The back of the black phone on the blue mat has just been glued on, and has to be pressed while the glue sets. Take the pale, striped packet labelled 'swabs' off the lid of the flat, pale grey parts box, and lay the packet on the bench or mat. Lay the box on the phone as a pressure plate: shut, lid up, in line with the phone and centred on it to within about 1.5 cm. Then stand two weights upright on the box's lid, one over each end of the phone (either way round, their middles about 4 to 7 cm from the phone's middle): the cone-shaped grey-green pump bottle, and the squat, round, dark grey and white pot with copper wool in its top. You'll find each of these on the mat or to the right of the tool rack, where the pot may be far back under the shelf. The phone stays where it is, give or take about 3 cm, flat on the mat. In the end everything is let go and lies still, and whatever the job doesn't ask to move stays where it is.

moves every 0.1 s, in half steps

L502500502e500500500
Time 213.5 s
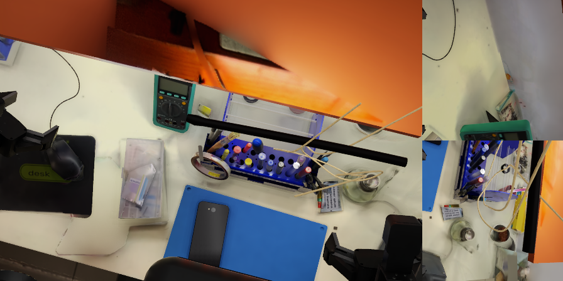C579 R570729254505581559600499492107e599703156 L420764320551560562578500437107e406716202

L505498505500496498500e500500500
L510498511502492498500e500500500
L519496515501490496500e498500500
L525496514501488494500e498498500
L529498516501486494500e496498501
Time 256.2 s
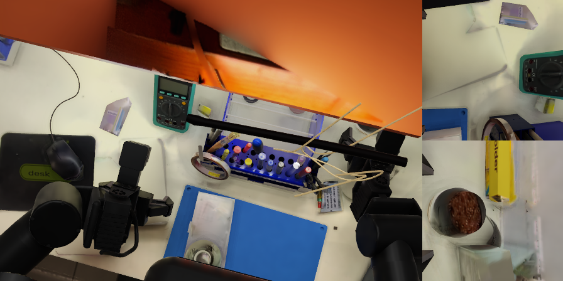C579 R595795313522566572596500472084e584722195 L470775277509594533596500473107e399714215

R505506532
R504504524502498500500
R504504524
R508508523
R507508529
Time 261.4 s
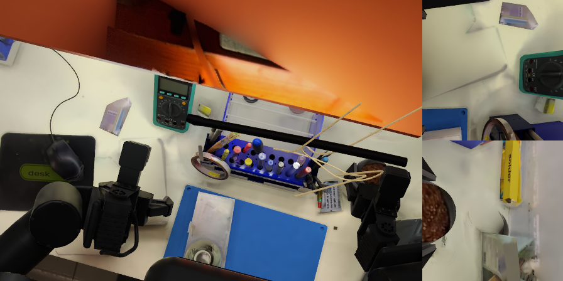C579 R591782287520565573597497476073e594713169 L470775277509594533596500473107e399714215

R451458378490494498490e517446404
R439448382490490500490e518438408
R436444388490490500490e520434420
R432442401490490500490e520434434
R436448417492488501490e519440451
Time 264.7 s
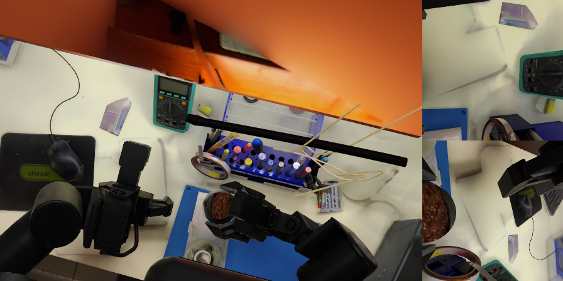C579 R506779270428563527535501594073e590719185 L470775277509594533596500473107e399714215

R488508498499486496490e497502521
R494502503502494498490e498502510
R494498501
R496498501
R496498501
R496498501
R496498501
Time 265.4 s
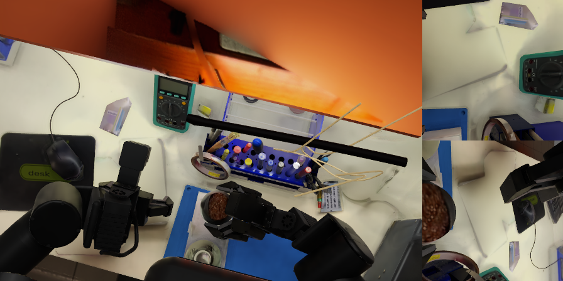C579 R505780270427565524531500595073e590719188 L470775277509594533596500473107e399714215

hold
hold
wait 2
R496512501
R494524501500498500490
R496522501
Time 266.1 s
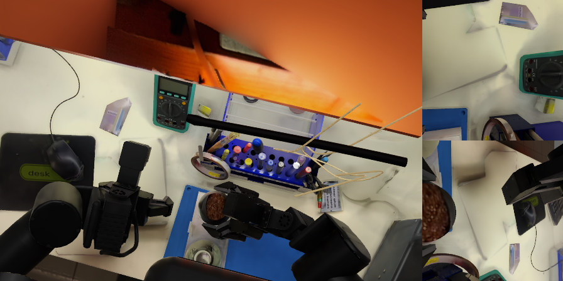C579 R504782270427564523530500595073e589720188 L470775277509594533596500473107e399714215

R498520502
R496524503
R498526500
R500522500
R502512500500500500514
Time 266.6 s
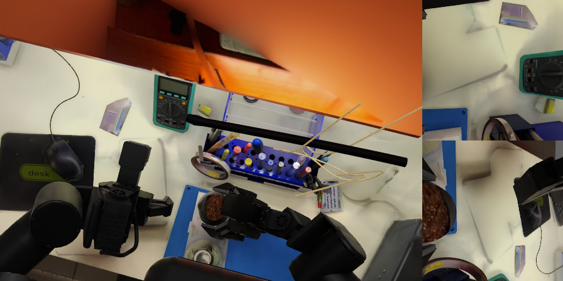C579 R504787270427564523530500595073e587721189 L470775277509594533596500473107e399714215

R500504502500500500513
R500502502500500500510
hold
hold
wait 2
R508490497
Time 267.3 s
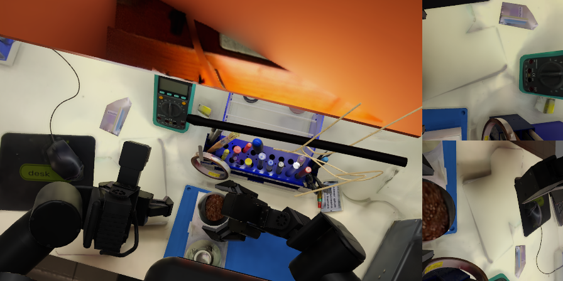C579 R504787270427564523530500595084e587721190 L470775277509594533596500473107e399714215

R516482496
R521478495
R519482493
R517480491
R519480491
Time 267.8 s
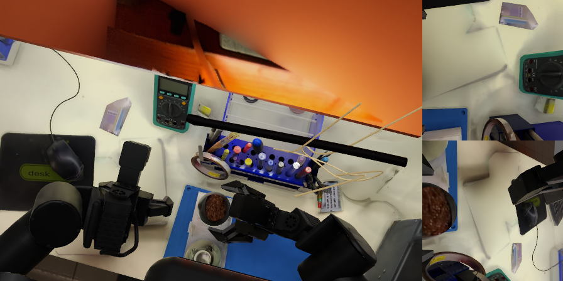C579 R507782269427564523530500596084e591719188 L470775277509594533596500473107e399714215

R521478493
R521478493
R521478493
R521480491498500498513
R522482488497500496513
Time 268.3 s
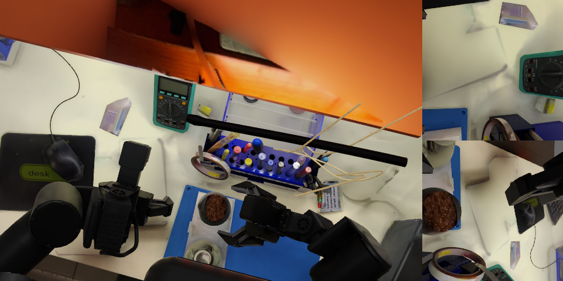C579 R512776268427565523530500596091e596716185 L470775277509594533596500473107e399714215

R521480489499500496509
R522480488
R521480489497500496500
R522482488
R513488492
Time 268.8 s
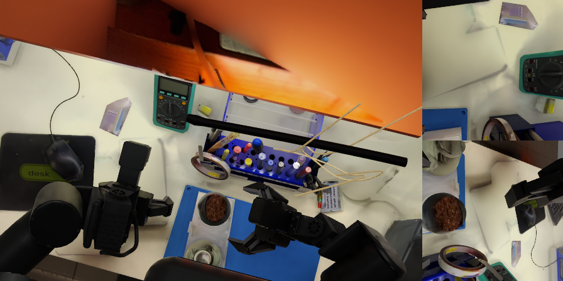C579 R517771266429567522530500596097e600713183 L470775277509594533596500473107e399714215

R517490489499500496509
R518486487499500494509
R521480489499500494507
R515488492
R507496495
